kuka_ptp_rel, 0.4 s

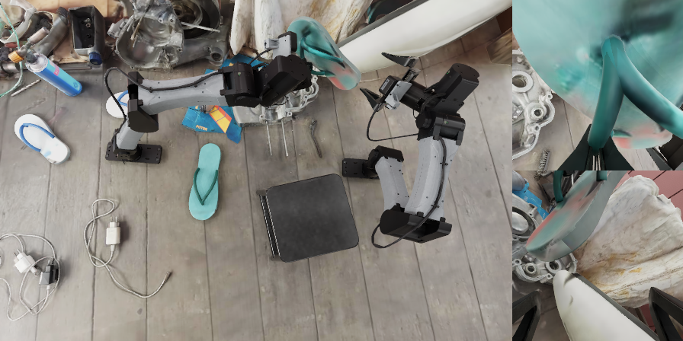R joints -10 33 41 -34 -57 -75, 204 -328 285, 62 75 -23, 58 -24 78, 97. L joints -80 127 130 -33 -36 -69, 204 -141 297, 70 -59 -41, -16 -69 71, 5. Camera -204 -29 890, 19 1 -98, 7 -100 0

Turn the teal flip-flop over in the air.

R: PTP_REL {A1 5.20, A2 -6.59, A3 -9.07, A4 16.10, A5 6.04, A6 -3.19}
R: GRIP(98.0)
L: PTP_REL {A1 -2.04, A2 6.02, A3 4.30, A4 -0.94, A5 -11.67, A6 -11.82}
L: GRIP(0.0)
